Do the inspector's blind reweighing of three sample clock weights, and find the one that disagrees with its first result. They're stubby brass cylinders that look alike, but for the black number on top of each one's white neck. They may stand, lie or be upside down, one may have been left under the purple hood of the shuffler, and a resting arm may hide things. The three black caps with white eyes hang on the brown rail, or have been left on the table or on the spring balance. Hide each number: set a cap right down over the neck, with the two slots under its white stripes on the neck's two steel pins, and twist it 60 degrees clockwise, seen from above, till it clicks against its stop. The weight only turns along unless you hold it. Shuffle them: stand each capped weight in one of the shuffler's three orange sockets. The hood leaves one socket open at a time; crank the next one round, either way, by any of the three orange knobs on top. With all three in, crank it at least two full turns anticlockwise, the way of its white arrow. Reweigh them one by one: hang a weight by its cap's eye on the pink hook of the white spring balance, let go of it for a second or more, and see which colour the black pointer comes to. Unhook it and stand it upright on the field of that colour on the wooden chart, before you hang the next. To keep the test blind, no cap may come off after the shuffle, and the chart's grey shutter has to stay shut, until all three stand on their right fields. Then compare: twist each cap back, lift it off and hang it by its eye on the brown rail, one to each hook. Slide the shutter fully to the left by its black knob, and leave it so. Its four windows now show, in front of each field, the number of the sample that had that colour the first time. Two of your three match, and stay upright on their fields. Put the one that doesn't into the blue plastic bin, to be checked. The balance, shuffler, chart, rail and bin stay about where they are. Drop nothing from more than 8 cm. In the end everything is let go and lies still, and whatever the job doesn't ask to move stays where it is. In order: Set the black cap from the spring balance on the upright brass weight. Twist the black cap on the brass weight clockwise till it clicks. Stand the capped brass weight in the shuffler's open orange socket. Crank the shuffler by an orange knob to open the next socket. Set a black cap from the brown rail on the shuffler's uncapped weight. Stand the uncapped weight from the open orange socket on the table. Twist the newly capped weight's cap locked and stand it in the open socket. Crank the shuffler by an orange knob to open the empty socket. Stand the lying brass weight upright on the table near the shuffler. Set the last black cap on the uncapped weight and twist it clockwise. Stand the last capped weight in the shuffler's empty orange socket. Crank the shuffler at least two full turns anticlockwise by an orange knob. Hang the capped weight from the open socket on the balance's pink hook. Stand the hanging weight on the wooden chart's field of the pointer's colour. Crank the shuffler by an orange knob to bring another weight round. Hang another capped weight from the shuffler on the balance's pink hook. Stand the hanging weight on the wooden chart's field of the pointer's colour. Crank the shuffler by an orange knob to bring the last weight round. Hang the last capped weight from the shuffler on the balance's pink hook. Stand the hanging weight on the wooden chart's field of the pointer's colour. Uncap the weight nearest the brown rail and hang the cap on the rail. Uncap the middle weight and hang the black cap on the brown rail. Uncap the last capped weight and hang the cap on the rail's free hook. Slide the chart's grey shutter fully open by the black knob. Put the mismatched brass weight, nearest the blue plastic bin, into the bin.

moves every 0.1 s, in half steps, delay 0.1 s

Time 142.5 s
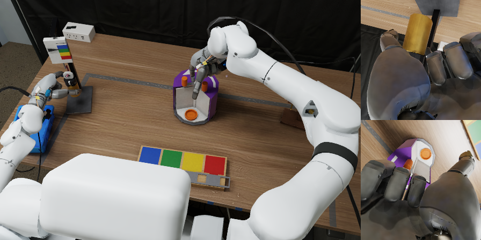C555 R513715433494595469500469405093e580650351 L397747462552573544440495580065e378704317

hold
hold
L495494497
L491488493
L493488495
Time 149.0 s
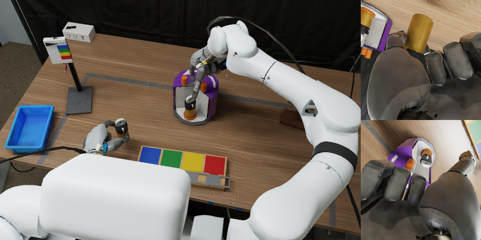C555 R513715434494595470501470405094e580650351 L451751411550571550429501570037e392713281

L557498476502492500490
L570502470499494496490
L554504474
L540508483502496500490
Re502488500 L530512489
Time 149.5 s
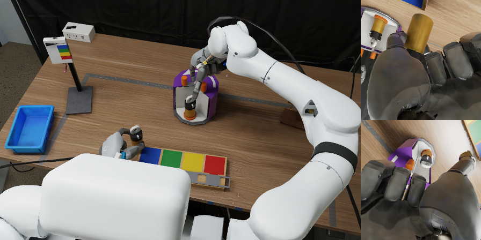C555 R513715434494595469501469405094e580650351 L463752405547571552425501566037e401717280

Re502488500 L529516489
L521508492500498500490
L515502495
L515504495
L511504496
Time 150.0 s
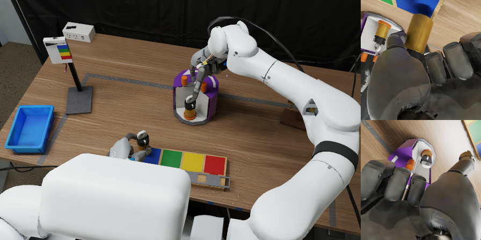C555 R513715434494595469501469405094e580649351 L468755402546571553424501565037e407718279

L514502498502498500490
L512502498
L512500498
L506498501
L503494504
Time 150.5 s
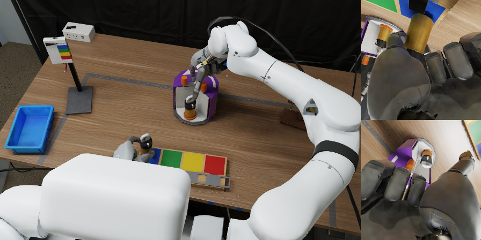C555 R513716434494595469501469405094e580648351 L470757401545572553423501564037e409719278

L501494504
L501494504
L500494502
L500492502
L500494502
L500496502
hold
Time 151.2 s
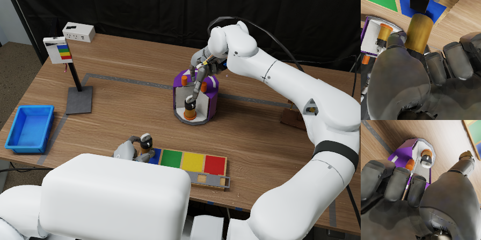C555 R513716434494595469501469405094e580648351 L471757401545571554423501564037e409719278

hold
L502504502499500496490
L505510503
L500514502499500496490
L498518500
L496518499
L495516497
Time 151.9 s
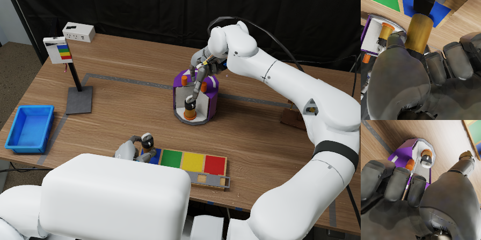C555 R513716434494595469501469405094e580648351 L472758402548569554423503564037e410719278

L498510498
L498506498
L498506498
L498506498
L498506498
L498504498
L498504498
L498504498
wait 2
L500502498500500500517
L500502498500500500517
L500502500498500500515
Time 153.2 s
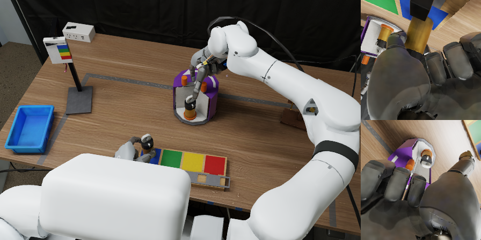C555 R513716434494595469501469405094e580648351 L471759402548569554423503564042e410719278

hold
L502496502
L502496502
hold
L490478488
L475462476
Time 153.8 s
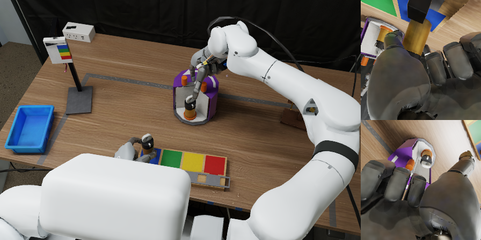C555 R513716434494595469501469405094e580648351 L471759401547570554423503564049e409719277

L466456465
L463458464
L490442504
L515428542498498502500
L539418570
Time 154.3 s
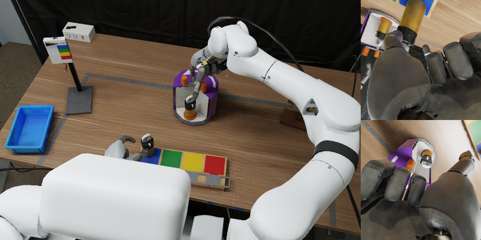C555 R513716434494595469501469405094e580648351 L465748398546571553423503564049e405716276

L552424578502498500500
L553446572500498502500
L554462566
L549478559498500502500e564512566
L546488557499498504500e578506549
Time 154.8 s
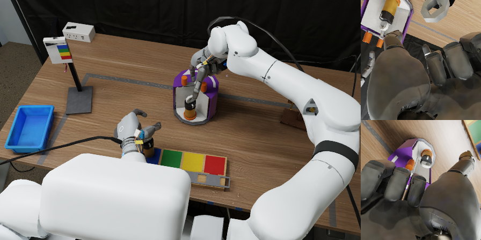C555 R513716434494595469501469405094e580648351 L476734415544572554422502562049e418724299

L554500554496498503500
L554506552496498503500
L550508554499498504500
L550516552497498505500
L547518551497498505500e577484523
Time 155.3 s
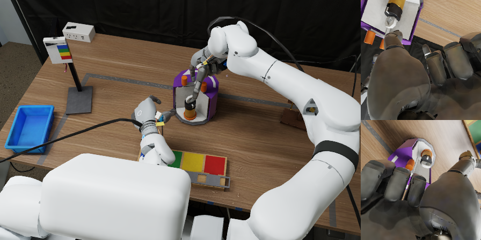C555 R513716434494595469501469405094e580648351 L488735428541575553420501560049e435724310

L542530541499496504500e577484499
L541556527494496503500
L530562519494498503500
L515536514
L504532501
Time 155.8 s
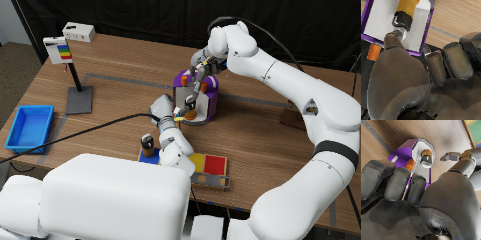C555 R513716434494595469501469405094e580648351 L498743436538576552419499559049e449720312

L503534495498498502500
L504540489
L503534491
L501528494
L501524494
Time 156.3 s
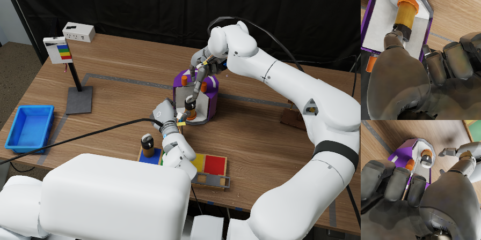C555 R513716434494595469501469405094e580648351 L499749436537577553419499559049e451720311

L501522494
L501522494
L501520496
L501518496
L499512496
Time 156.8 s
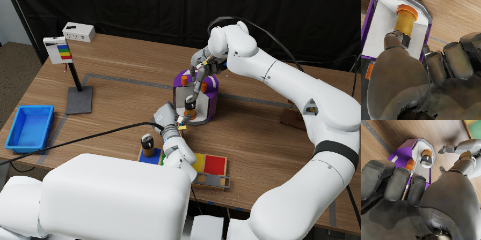C555 R513716434494595469501469405094e580648351 L500753435537577552419499558049e451720310

L499508496
L500506498e495502507
L500506498e495502507
hold
hold
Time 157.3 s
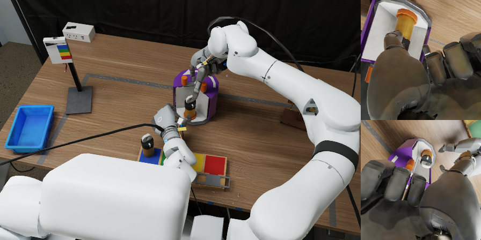C555 R513716434494595469501469405094e580648351 L500755435537577552419499558049e451720310

hold
hold
L516512520
L527520536
L527518540
L520514535
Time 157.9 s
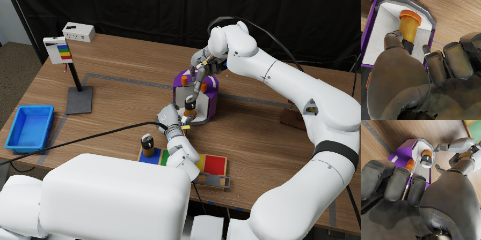C555 R513716434494595469501469405094e580648351 L504757439537577552419499559049e453718314

L510508521e500494535
L507506517e494496536
L507504519
L511504518
L511506514
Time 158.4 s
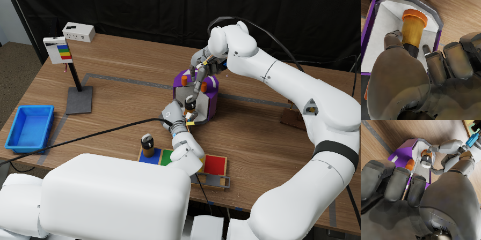C555 R513716434494595469501469405094e580648351 L507760444536577552419499558049e455716321

L507504515
L506504513e497494529
L508504513e495494531
L505500515
L504500510
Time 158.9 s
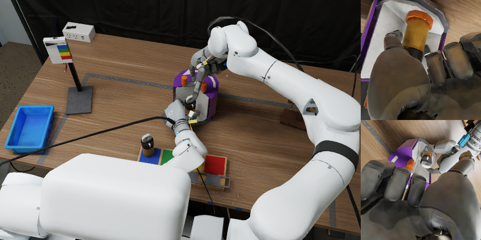C555 R513716434494595469501469405094e580648351 L509761447537577552419499558049e455715326

hold
hold
hold
hold
L500498500500500500460
L500498500500500500460
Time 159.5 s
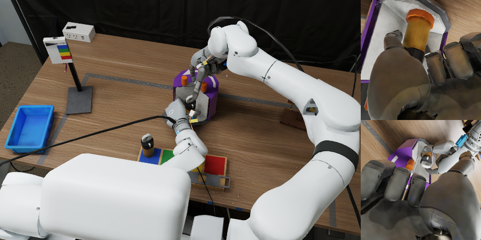C555 R513716434494595469501469405094e580648351 L509761447536577552419499558044e456714327

L498500500500500500465
L498500500500500500465
L500500500500500500465
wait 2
L500482500
L500464500
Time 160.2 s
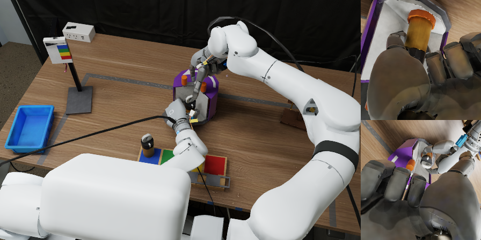C555 R513716434494595469501469405094e580648351 L509761447537577552419499559038e455715326

L484458478
L468464457
L461474442
L479484461
L461460472502504500490
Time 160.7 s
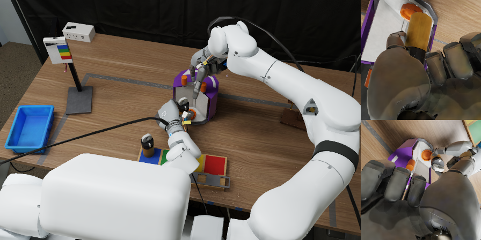C555 R513716434494595469501469405094e580648351 L503755439536578551419499558038e448719321

L430434474500506500490
L418432484504506501490
L435446491506506499490
L437458491504506499490
L454470494
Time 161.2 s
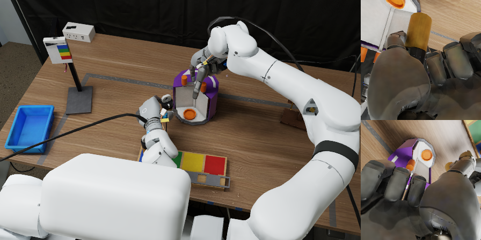C555 R513716434494595469501469405094e580648351 L487744434539578549422500562038e431723319

L451474500502504500490
L441476502502506500490
L420472508502504502490e435498479
L444478506e463500474
L448486503502504500490
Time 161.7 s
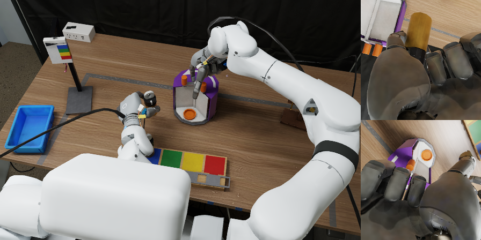C555 R513716434494595469501469405094e580648351 L473739434540578547425499566038e415722317

L438486505502508500490
L417478510502506502490
L441480508e467494473
L443480508504502501490e474496468
L438486505502506498490
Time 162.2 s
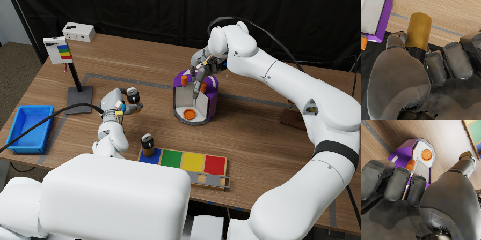C555 R513716434494595469501469405094e580648351 L459736435543578545428499570038e403720312

L416484508502504502490
L433482512
L439484509502502502490
L436484507500508500490
L417478510503504504490
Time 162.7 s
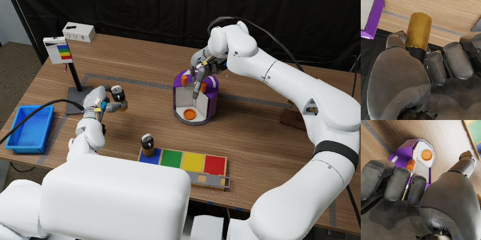C555 R513716434494595469501469405094e580648351 L445734436547578542433501574038e394717306

L435478509e475486476
L438484507502502502490
L434486507502508500490
L413484511
L430486508503500504490
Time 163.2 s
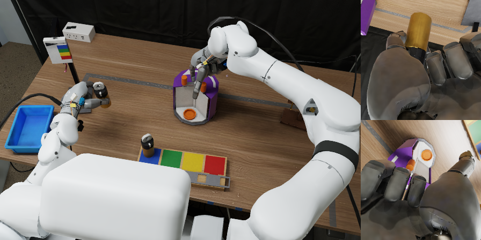C555 R513716434494595469501469405094e580648351 L430731437549578540436500577038e385712300

L437490509502504502490
L431494512500506500490
L411492515501504504490
L433490514
L440504519502502502490
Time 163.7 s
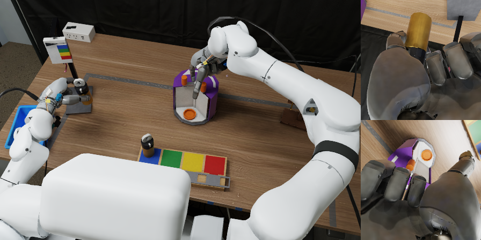C555 R513716434494595469501469405094e580648351 L414729439550578538440500580038e380707297

L441516524502504500490
L432520528500502502490
L446510526500502502490
L466504528
L477504532
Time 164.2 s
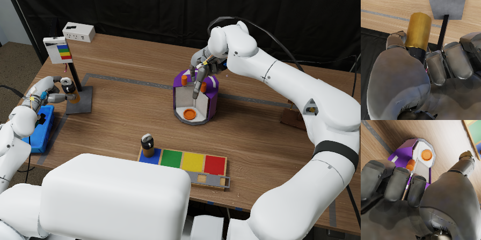C555 R513716434494595469501469405094e580648351 L402733444551579536443500582038e377705300

L485504531
L490502524502502500490
L491500520
L491500518
L493498517
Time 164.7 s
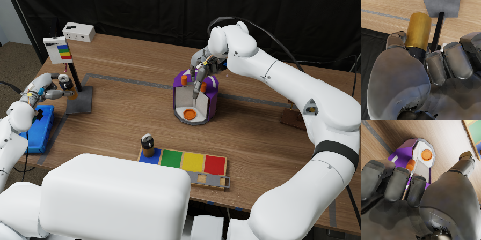C555 R513716434494595469501469405094e580648351 L399736450551579535443500582038e377705305

L495498517
L495498517
L494498513
L497494509
L499494506
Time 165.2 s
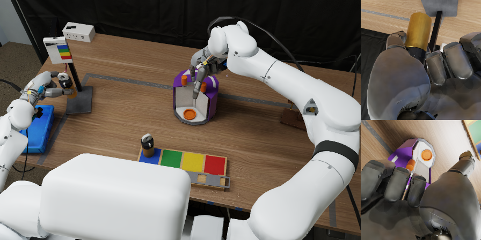C555 R513716434494595469501469405094e580648351 L397737452551579535443500582038e377705308

L499494504
L499494504
L499492504
L498492502
L498494502
hold
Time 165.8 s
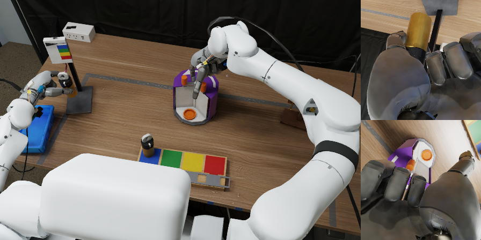C555 R513716434494595469501469405094e580648351 L397736453551578536443499582037e377705308

hold
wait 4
L504498501497504507490
L506494501496506515490
L504496513498504511490
L504500526
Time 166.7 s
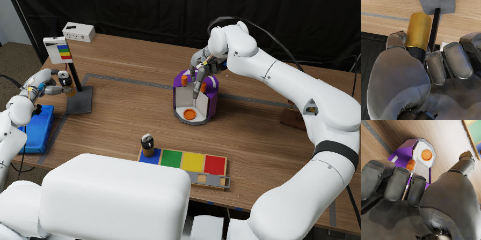C555 R513716434494595469501469405094e580648351 L397735454547581534445497584037e376703310

L501510528
L501514526
L500512524
L499508527
L499520516
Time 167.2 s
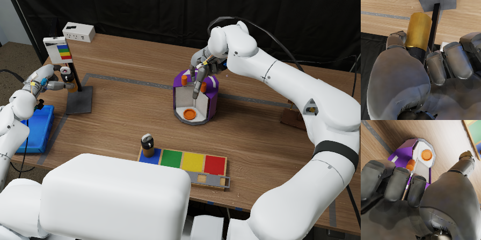C555 R513716434494595469501469405094e580648351 L397737460547582533446497584037e377703316

L501532506
L502540498
L504526497
L502522498
L502524498
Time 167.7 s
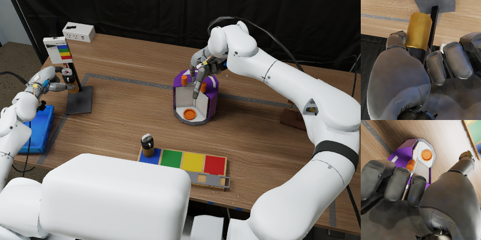C555 R513716434494595469501469405094e580648351 L397741462547582534446496584037e378704318

L502526498
L502526498
L502524498
L501524496
L501522496
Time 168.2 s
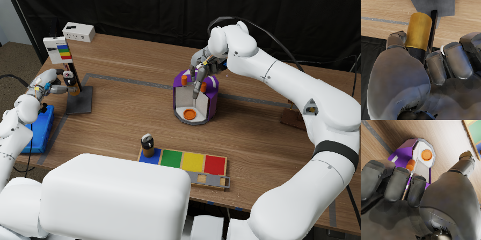C555 R513716434494595469501469405094e580648351 L397745462547581534446496584037e379704319

L501516496
L502512498
L502510498
L501510496
L501508496
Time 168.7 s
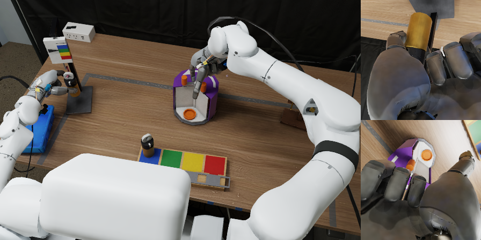C555 R513716434494595469501469405094e580648351 L397746462547582534446496584037e379704319

L501508496
L502508498
L502506498
L502504498
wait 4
L500500500500500500533
L500500500500500500533
L500500500500500500525
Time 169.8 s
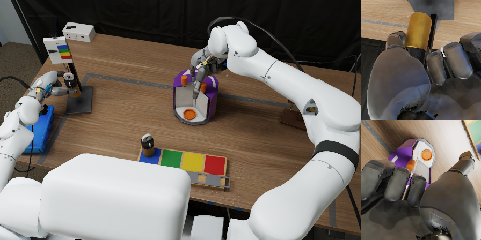C555 R513716434494595469501469405094e580648351 L397747462547582534446497584050e379705319

L500500500500500500505
hold
hold
hold
L497494496
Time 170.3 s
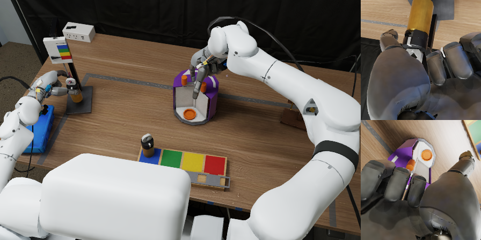C555 R513716434494595469501469405094e580648351 L397747462547582534446497584065e379705319

L493488495
L491490497
L494494499
hold
hold
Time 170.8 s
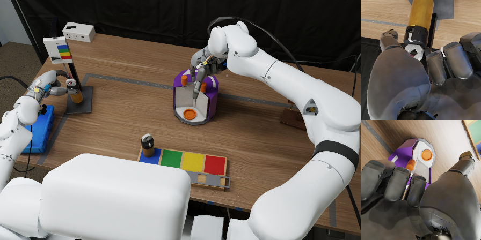C555 R513716434494595469501469405094e580648351 L396746461547582533446497584065e379704318

L496498501
L496498501
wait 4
L500516500503506493500
L500528502506510487500
L494534503506510487500
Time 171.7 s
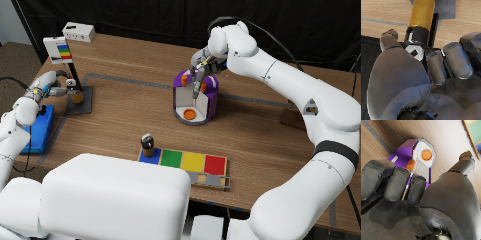C555 R513716434494595469501469405094e580648351 L396747461551580533448497586065e379704319

L496522503503506491500
L496516503503504493500
L503514504505504493500
L502518502503504491500
L502516502503506491500
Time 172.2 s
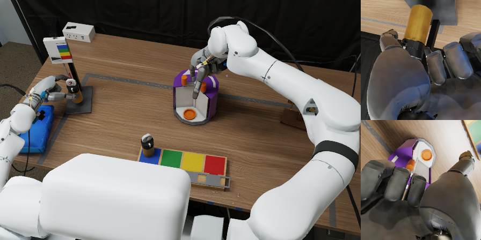C555 R513716434494595469501469405094e580648351 L396752461558574533453498588065e381704323

L501516504505506493500
L501516504503504493500
L502512502
L503504504
L504500501
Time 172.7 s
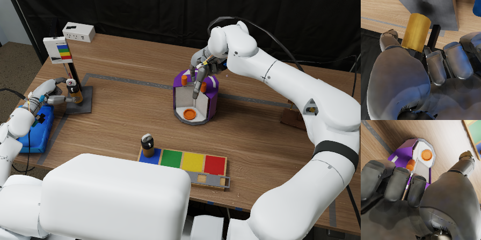C555 R513716434494595469501469405094e580648351 L395756461563571532456498590065e383704328

L504500501
L504500501
L504500501
hold
hold
hold
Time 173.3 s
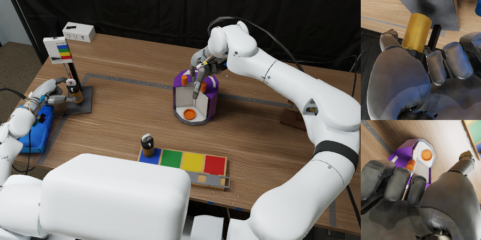C555 R513716434494595469501469405094e580649351 L396756461563571532456498590065e383704329

hold
R500530498 L500500500502500500460
R502560498 L500500500502500500460
R505580493 L500502500500500500460
R525554492 L498500500500500500465
R541520493 L500498500500500500465
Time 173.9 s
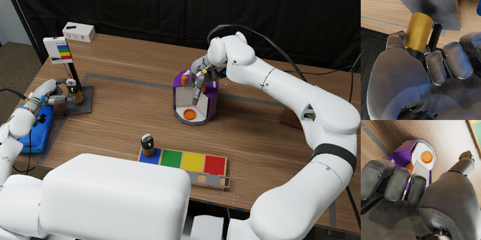C555 R514725434494595469501469405094e581652350 L396756461563570533456498590037e383704329

R548502506 L500470498500500500465
R541500513 L500440498
R533500515 L500438498
R530498523 L500434498
R528498532 L501430496
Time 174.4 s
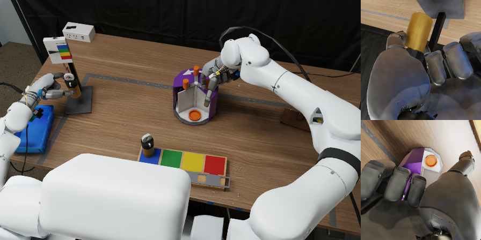C555 R524727435494595469501469405094e584653348 L396747461563570532456498590037e380703324

R524498530 L502436498
R515498538 L502460489
R509498549 L502482479
R497496555 L503484473
R491498554 L503476473
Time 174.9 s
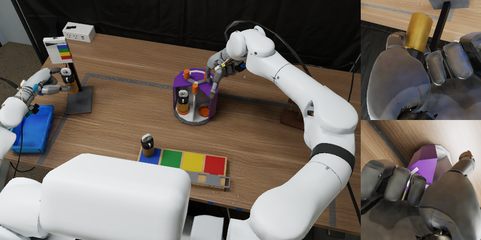C555 R528727445494595469501469405094e579653352 L397738458563571532456499590037e377702318

R486498539 L504478467
R486498527 L505484459
R492498514 L519470456
R495498505 L534454460
R496498503 L544442460
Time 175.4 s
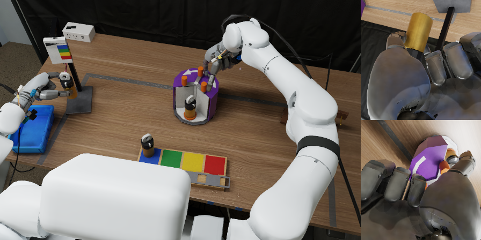C555 R526727452494595469500469405094e570652357 L399734449563571532456499590037e374702308

R496498501 L532458472
R497470496 L535464469
R501444494 L544464464e493492461
R505428495 L558458457e493490459
R504450497 L540468471502500500490
